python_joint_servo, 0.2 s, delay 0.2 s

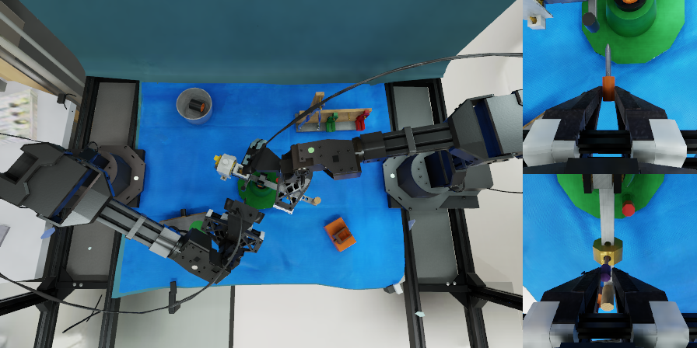R joints 5 13 4 5 76 26, -53 -71 131, -9 -6 -99, 92 -39 -6, 11. L joints -32 26 4 34 78 -109, -118 72 76, 58 -12 -80, -38 -92 -14, 12. Camera -167 21 772, 23 -2 -97, 0 -100 2
right.servo_j([0.083, 0.233, 0.062, 0.094, 1.322, 0.453])
right.gripper.move(0.011)
left.servo_j([-0.564, 0.446, 0.061, 0.597, 1.365, -1.908])
left.gripper.move(0.012)

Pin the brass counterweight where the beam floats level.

right.servo_j([0.084, 0.234, 0.069, 0.094, 1.326, 0.451])
right.gripper.move(0.000)
left.gripper.move(0.004)
